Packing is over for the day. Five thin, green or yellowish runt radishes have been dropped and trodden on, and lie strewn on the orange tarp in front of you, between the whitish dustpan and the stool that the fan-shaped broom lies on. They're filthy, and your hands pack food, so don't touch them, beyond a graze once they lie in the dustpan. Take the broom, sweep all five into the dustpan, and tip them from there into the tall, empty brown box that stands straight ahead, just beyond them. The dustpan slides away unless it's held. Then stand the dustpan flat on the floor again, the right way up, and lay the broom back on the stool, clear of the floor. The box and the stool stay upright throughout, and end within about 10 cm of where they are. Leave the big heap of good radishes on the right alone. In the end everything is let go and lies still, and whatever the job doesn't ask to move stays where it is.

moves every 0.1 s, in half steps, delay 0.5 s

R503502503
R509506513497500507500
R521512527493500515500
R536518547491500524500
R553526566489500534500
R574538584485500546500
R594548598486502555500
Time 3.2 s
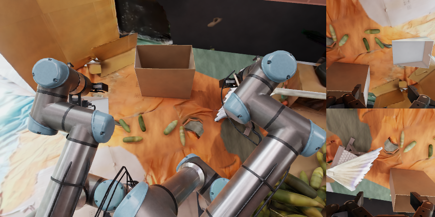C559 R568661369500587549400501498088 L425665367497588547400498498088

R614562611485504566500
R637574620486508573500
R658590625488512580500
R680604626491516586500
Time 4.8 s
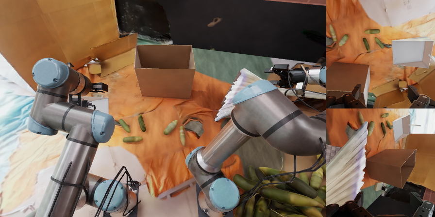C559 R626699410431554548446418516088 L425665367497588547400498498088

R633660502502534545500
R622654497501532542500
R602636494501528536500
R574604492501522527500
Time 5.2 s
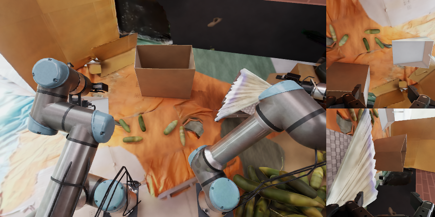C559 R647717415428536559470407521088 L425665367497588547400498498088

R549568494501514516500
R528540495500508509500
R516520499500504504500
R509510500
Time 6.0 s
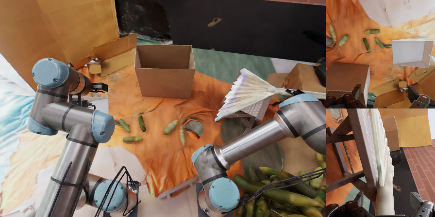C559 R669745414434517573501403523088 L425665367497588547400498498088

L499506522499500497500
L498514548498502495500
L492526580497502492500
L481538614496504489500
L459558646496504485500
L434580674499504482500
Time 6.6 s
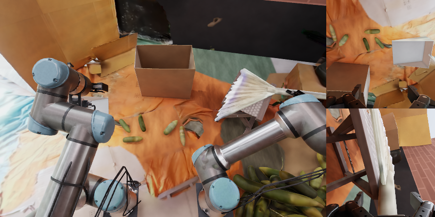C559 R670746414434516574501403523088 L425665367497588547400498498088

L398604695501506478500
L358632705506506478500
L375608658506504483500
L341630651510504483500
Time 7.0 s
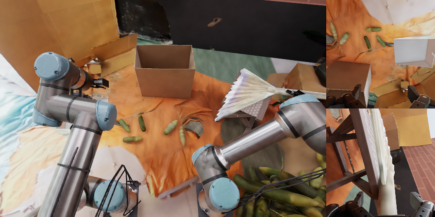C559 R670746414434516574501403523088 L424668376500589546400501499088

L305654637515504482500
L336628603513504486500
L297658594518504484500
L345620561514502489500
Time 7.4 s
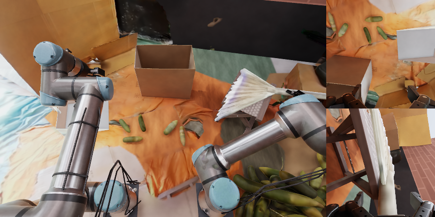C559 R670746414434516574501403523088 L414679398508589545400509501088

L306652550520502489500
L272682528525502489500
L308652516521502492500
L282678491525500494500
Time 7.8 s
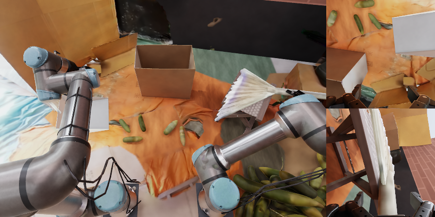C559 R670746414434516574501403523088 L394695415515586549401516503088

L340632484520500496500
L320656462523500497500
L308674434528500497500
L345642440522500499500
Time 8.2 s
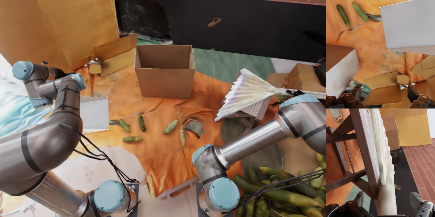C559 R670746414434516574501403523088 L372713422520581555402520506088

L341654421526498501500
L353652408525498503500
L363650400527496504500
L382634402523496504500
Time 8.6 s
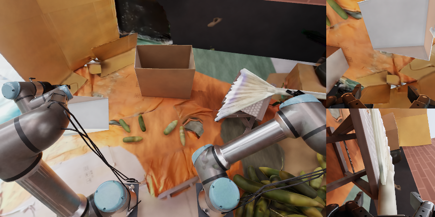C559 R670746414434516574501403523088 L349731420522575562403522508088

L414604419518498504500
L444570444512498503500
L469540466508500502500
L483522484
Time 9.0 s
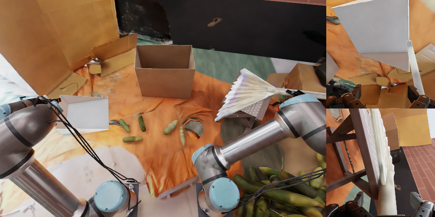C559 R670746414434516574501403523088 L330750412522568570403521510088

L491510491
L495506496
L496504498
hold
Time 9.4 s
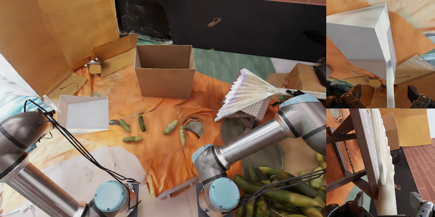C559 R670746414434516574501403523088 L318763402520562576402519510088

hold
hold
hold
hold
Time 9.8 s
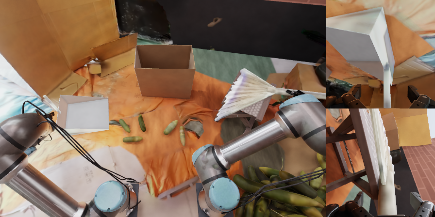C559 R670746414434516574501403523088 L317765400520561577402519511088

hold
R502500501
R503502512500500500481 L501504512
R503504523500500500481 L503510521
R504506535500500500481 L504516530
R505508542 L505520537498498499500
R505508546500500500491 L504522539
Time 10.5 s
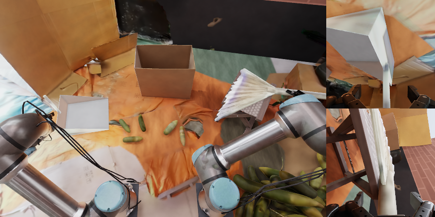C559 R670746414434516574501403523088 L316765400520561577402518511088

R505508546 L505524542
R505506537 L503518532
R504506535 L503518532
R504506535 L504518530
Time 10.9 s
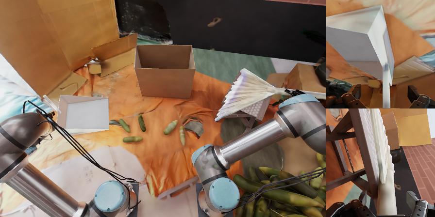C559 R670746416434516573501403523073 L317766402520561577402518511088

R504506530 L503516528
R503504528 L503514523
R504504524 L503512521
R502504519502500501500 L503510523501500498461
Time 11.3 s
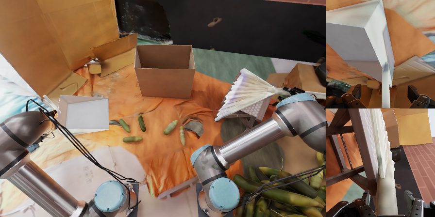C559 R670747422434516573501403523068 L317769406520562576402519510088

R502504514 L503508523501500498461
R502504510 L504506524501500498461
R502502505 L503504523
R501502503 L503504521500500500473
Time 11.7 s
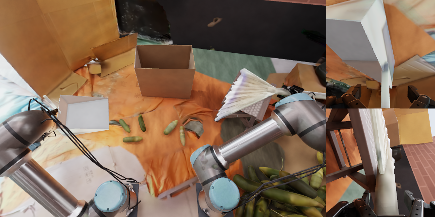C559 R671747425434516573501403523068 L317770410519562576402519510088

L503504521500500500487
L502504519
L503504517
L503504517
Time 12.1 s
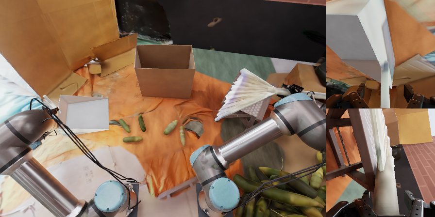C559 R671747427434516573501403522068 L318771412520561576402519510069

L502504514
L503502512
L501502512
L502502510
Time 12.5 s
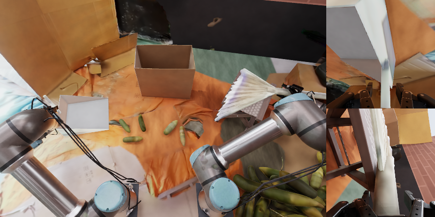C559 R671748427434516573501402522068 L318772415520561576402519510049

L502502510
L502502510
L502502510
L502502510
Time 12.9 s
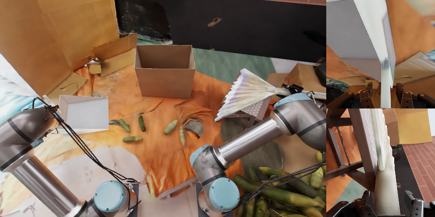C559 R671748427434516573502402522068 L318772416520561576402519510049

L502502510
L500502509
L501502507
L501502507
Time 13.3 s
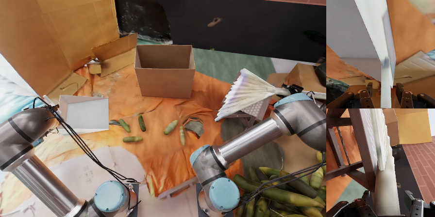C559 R671748427434516573502402522068 L318772418520561576402519510049

L501502507
L501502507
L501502507
R500500500500500500460 L502502505500500500460
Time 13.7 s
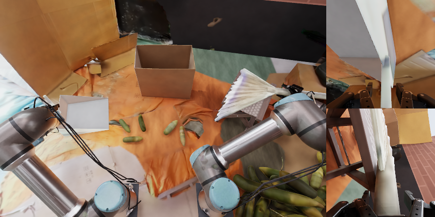C559 R671748427434516573501402522068 L318772419520561576402519510049

R500500500500500500460 L501502503500500500460
R500500500500500500460 L501502503500500500460
hold
R500500500500500500460 L502500501500500500464
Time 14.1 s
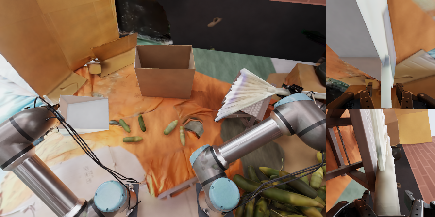C559 R671748427434516573501402522068 L318772419520561576402519510049

R500500500500500500460 L502500501500500500478
R500500500500502500460 L502500501500500500481
R500500500500502500460 L500500500500500500481
R500500500500500500460 L501500498500500500481
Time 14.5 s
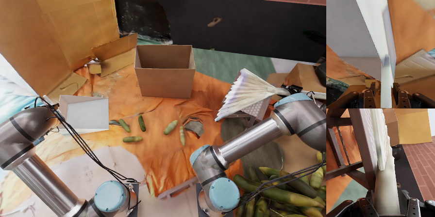C559 R671748427434516573501402522050 L319773420520561576402519510030

hold
hold
hold
hold
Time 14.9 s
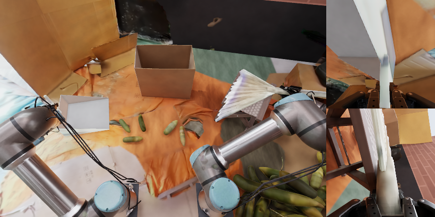C559 R671748427434516574501402522040 L319773420520561576402519510019

hold
hold
hold
hold
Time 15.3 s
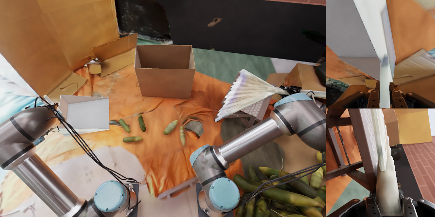C559 R671748427434516574501402522040 L319773420520561577402519510019

R500496500 L499498497
R498494499 L500496496
R498484499 L502488492
R496476500 L504482486
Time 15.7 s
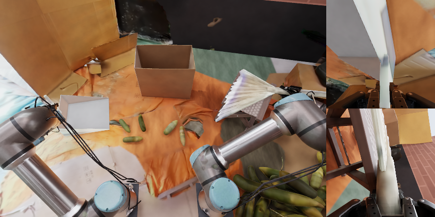C559 R671748427434516573501402522040 L319773420520561577402519510019

R494466499 L506472483
R492458498 L507464479500498500490
R492454498 L506460477
R490450498 L508458473
R488450497 L509462471500496500490
R486450496 L511464467
R483454494500500496490 L512470464502496501490
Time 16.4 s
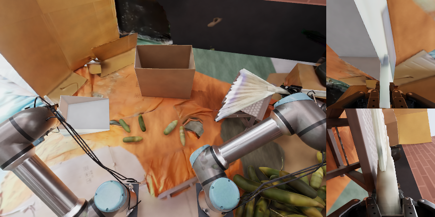C559 R671746427434516573501402522040 L320772418520562576402520510019

R477458492 L513474462501496503490
R472462489499498493490 L514478460
R468468488498498490490 L514480460501496503490
R466470487498496490490 L514482460501494503490
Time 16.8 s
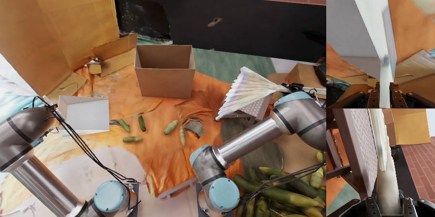C559 R670740427434516573501402522040 L321768415520562576402520509019

R464472488498496490490 L514482460
R464472488498496490490 L514482460
R462474487498496490490 L514484460500496500490
R462474487498496490490 L514484460
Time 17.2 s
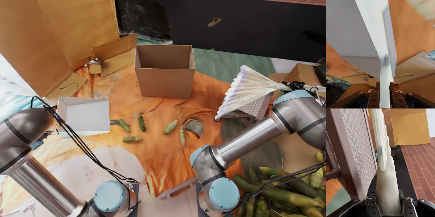C559 R668736426434517573500402522040 L323765411518562576402520507019

R462474487499496488490 L514484460500496500490
R462474487499496488490 L514484460
R462474487499496488490 L514484460502496501490
R463474485498496490490 L514484460502494501490
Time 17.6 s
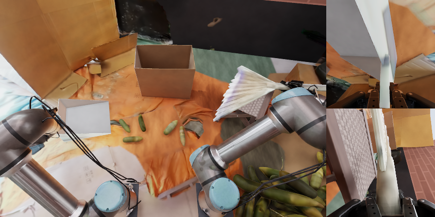C559 R664732424434520572495403523040 L325764406516562577402519506019

R463474485498496490490 L513484462
R463474485498496490490 L513484462
R463474485498496490490 L513484462501496503490
R462474487499496488490 L514484460
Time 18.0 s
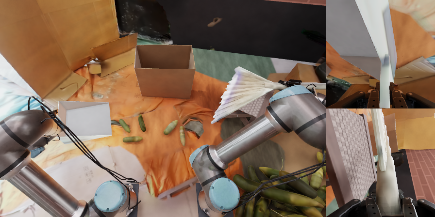C559 R659730423433524571491403523040 L327763401516562577402519504019

R462474487499496488490 L514484460499496502490
R462474487499496488490 L514486460
R462474487498496490490 L514488460499496502490
R462474487498496490490 L514490460502496501490
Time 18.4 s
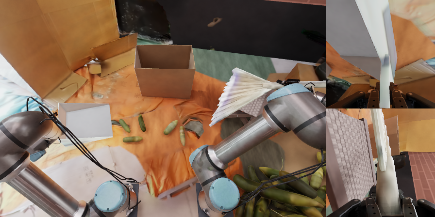C559 R655727421433527569486404524040 L329762396514562577402519502019

R463474485498496490490 L514492460502494501490
R463474485498496490490 L514492460
R463474485498496490490 L514492460
R462476487499496488490 L514494460501496503490
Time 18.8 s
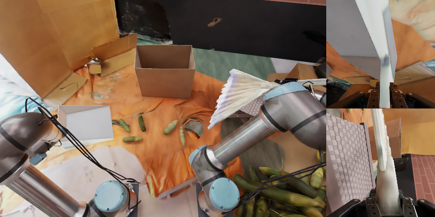C559 R651724419433530568482405524040 L331761391513562577402519501019

R462476487499498488490 L514494460
R462476487499498488490 L516494461501496503490
R463474485498498490490 L514494460
R463474485498496490490 L514494460500496500490
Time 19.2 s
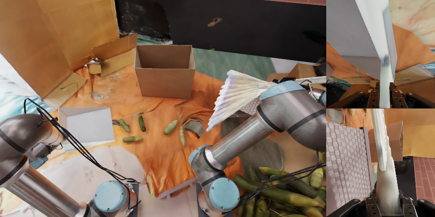C559 R647721418433534567477406525040 L333761386511562577402519499019

R463474485498496490490 L514494460500496500490
R462474487498496490490 L515494458500496500490
R462476487499496488490 L515494458501496503490
R462476487499496488490 L515496458501494503490
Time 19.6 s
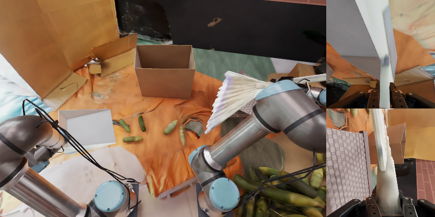C559 R642718416434537566473407525040 L335760382510562578402518498019

R462474487499496488490 L515496457
R466476487498496490490 L515496457
R468478488498496490490 L515496457500496500490
R476484491499498493490 L515496457500496500490
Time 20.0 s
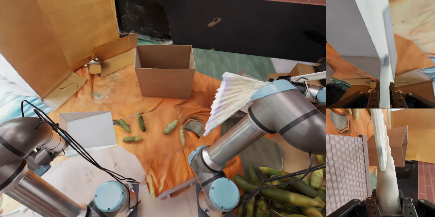C559 R638715414435540564469409526040 L337760377509563577402519496019

R483488494 L517494457500496500490
R488494497 L518494456501496503490
R492496498 L518494456501496503490
R494498499 L516496455501496503490
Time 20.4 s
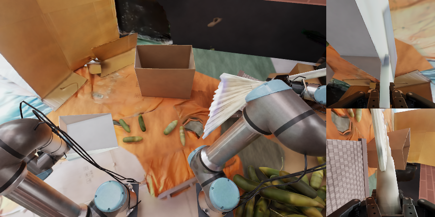C559 R634713413436544563464410526040 L339761371507563578402518494019

R496498498 L515498457501494503490
L515502457
L515506458
L510506469
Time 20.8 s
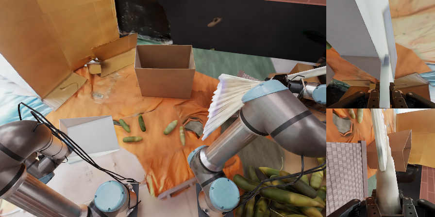C559 R632711412436545562462411526040 L341761366506563578402518492019

L508510473
L509512476500498500490
L508514477
L508516477
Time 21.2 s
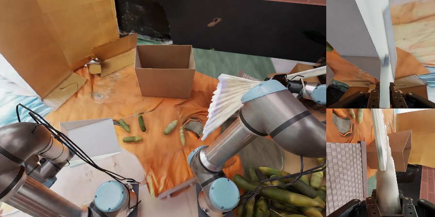C559 R631711412436546562462411526040 L344761361504563578402518491019

L507516479500498500490
L506516481
L505514485
L503514488
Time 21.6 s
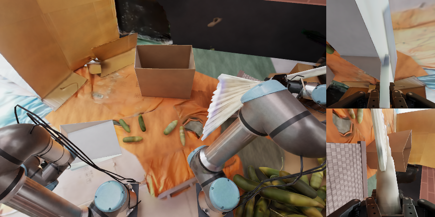C559 R631711412436546562462411526040 L345762357503563578402517490019

L502514490
L503514493502498501490
L503512493
L502512495
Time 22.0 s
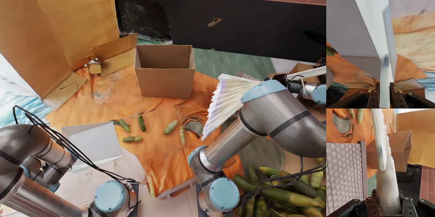C559 R631711412436546562462411526040 L346764354502563578402517489019

L500512496
L499512497
L498510499
L498510499
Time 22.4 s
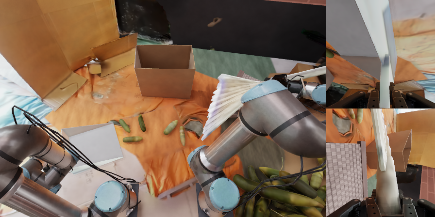C559 R631711412436546562462411526040 L347766353502563578402517488019

L497508501
L497506501
L497506501
L497506501
